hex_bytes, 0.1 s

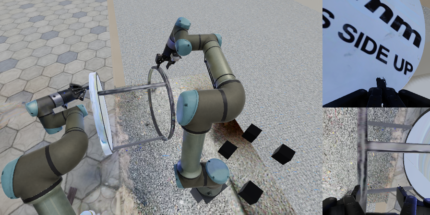R 8 649 873, -34 93 11, -90 -29 -34, 64. L -463 707 738, 57 26 78, -69 -36 62, 1. Camera 1321, 0 77 63, 100 0 0

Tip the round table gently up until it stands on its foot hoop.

7F07D38037D2809816471800800800800800800FEC
